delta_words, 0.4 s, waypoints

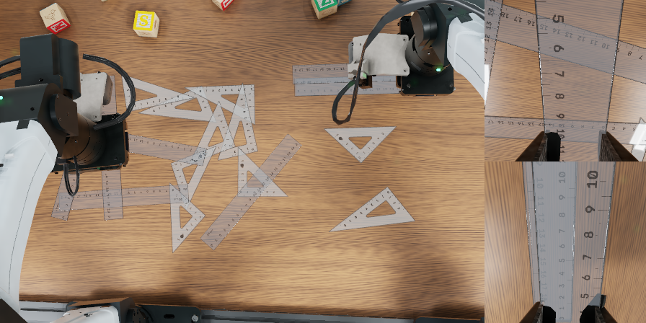R 154 805 236, -4 100 6, 1 -6 100, 27. L -274 764 117, 0 100 -1, 100 0 9, 27. Camera 851, -11 99 13, 99 11 0

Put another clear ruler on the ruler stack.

R down 16 near 3 tipnear 2 tipright 1 close 3 L right 0 close 4
